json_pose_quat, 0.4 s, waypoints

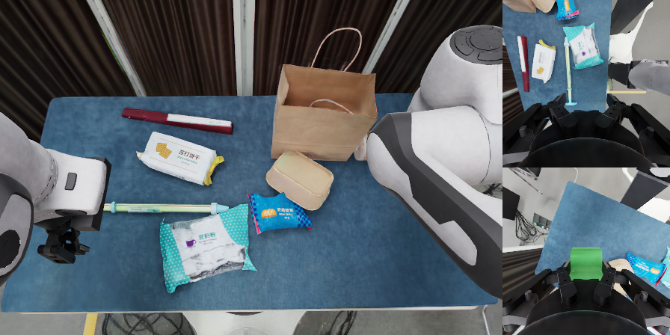R 460 -329 258, 0 -18 -98, -45 88 -16, 60. L 328 252 316, 0 2 -100, -100 1 0, 85. Camera 190 -12 869, 39 -1 -92, 0 -100 1
{"right": {"position": [0.460, -0.329, 0.258], "rotation": [0.022, 0.232, -0.969, 0.086], "gripper": 0.060}, "left": {"position": [0.328, 0.252, 0.316], "rotation": [0.005, -0.703, 0.712, 0.006], "gripper": 0.085}}

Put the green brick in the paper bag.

{"right": {"position": [0.601, -0.248, 0.336], "rotation": [0.019, 0.007, -0.988, 0.156], "gripper": 0.050}}
